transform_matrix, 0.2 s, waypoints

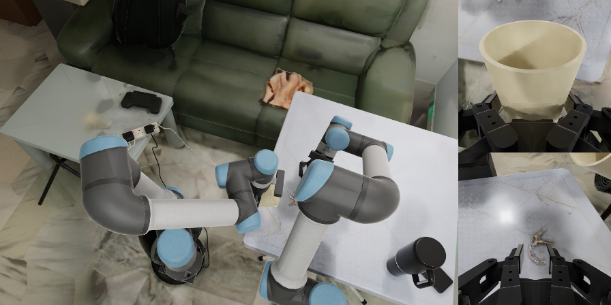R 422 -110 347, -69 16 -71, 23 97 0, 29. L 295 67 404, -1 6 -100, -99 -17 0, 79. Camera -197 -6 1645, 45 16 -88, 34 -94 0
right matrix: -0.688 0.228 -0.689 0.422 0.159 0.974 0.163 -0.110 0.708 0.003 -0.707 0.347; gripper: 0.029
left matrix: 0.170 -0.985 -0.010 0.295 -0.984 -0.171 0.056 0.067 -0.057 0.001 -0.998 0.404; gripper: 0.079

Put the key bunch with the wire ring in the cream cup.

right matrix: -0.687 0.228 -0.690 0.410 0.158 0.974 0.164 -0.106 0.709 0.004 -0.705 0.337
left matrix: 0.170 -0.985 -0.010 0.295 -0.984 -0.170 0.056 0.067 -0.057 0.001 -0.998 0.404; gripper: 0.049
